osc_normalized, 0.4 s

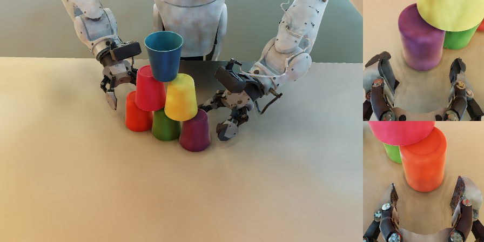R 322 -139 38, 76 45 -47, 51 -86 -1, 86. L 402 58 38, 45 -76 -47, -86 -51 1, 83. Camera 959 -10 595, -71 0 -70, 0 100 1

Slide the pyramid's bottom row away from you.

[0.102, 0.059, -0.029, 0.000, 0.000, 0.000, -0.44, 0.059, -0.099, -0.031, 0.000, 0.000, 0.000, -0.39]
